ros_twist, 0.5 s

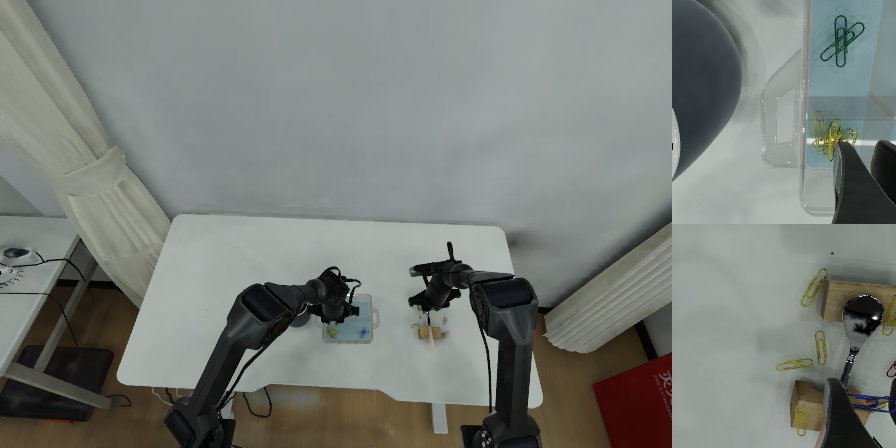R 359 -236 80, -1 0 -100, 22 -98 0, 31. L 318 44 62, 0 1 -100, 1 -100 -1, 15. Camera -84 10 1135, 57 3 -82, 4 -100 -1

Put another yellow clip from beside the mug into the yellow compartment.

right_twist: {linear: {x: 0.000, y: 0.000, z: 0.000}, angular: {x: 0.00, y: 0.00, z: 0.00}}
right_gripper: {position: 0.000}
left_twist: {linear: {x: -0.082, y: 0.205, z: 0.013}, angular: {x: 0.00, y: 0.02, z: -0.40}}
left_gripper: {position: 0.014}
